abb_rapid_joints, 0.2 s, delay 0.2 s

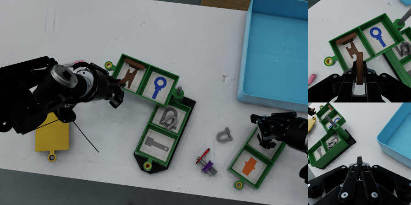R joints 71 -62 -16 85 97 -14 -28, 386 -240 148, 35 61 -71, 58 -74 -35, 0. L joints -97 28 31 -83 -113 22 0, 443 124 137, 34 -36 -87, -72 -70 0, 15. Camera 174 -2 1019, 25 3 -97, 11 -99 0
T_ROB_R: MoveAbsJ [70.7,-61.8,-15.5,85.1,96.7,-14.0,-28.2], vmax, fine, tool0;
T_ROB_R: g_MoveTo 0.0;
T_ROB_L: MoveAbsJ [-97.2,27.7,31.1,-82.6,-113.2,22.1,-0.3], vmax, fine, tool0;
T_ROB_L: g_MoveTo 14.7;

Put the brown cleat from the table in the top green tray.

T_ROB_L: MoveAbsJ [-93.5,20.4,30.9,-69.2,-111.4,23.0,6.2], vmax, fine, tool0;
T_ROB_L: g_MoveTo 0.0;
